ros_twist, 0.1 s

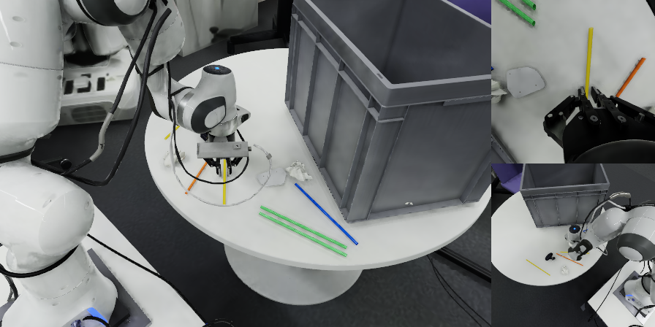R 501 117 16, 0 0 -100, -73 69 0, 20. Camera 1 -480 773, 52 52 -68, 70 -71 -1

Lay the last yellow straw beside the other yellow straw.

twist: {linear: {x: 0.000, y: 0.000, z: 0.000}, angular: {x: -0.01, y: 0.02, z: 0.01}}
gripper: {position: 0.006}
